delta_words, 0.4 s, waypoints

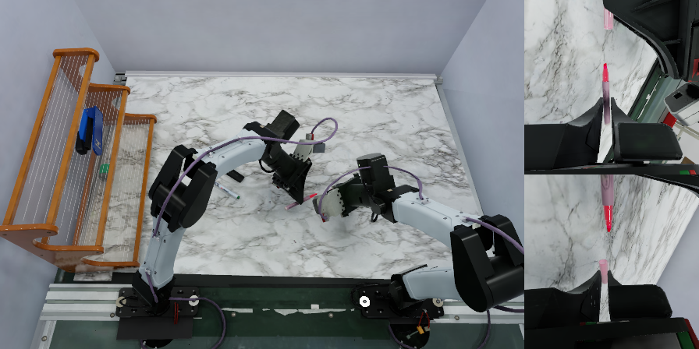R 212 903 462, -50 76 42, -33 -61 72, 11. L 98 886 425, 65 72 -25, 43 -62 -65, 11. Camera 951, 0 87 49, 100 0 0

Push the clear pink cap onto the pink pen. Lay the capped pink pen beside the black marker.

R left 4 up 13 away 7 tipaway 3 tipleft 1 close 11 L up 7 near 2 tipnear 2 tipright 2 close 11
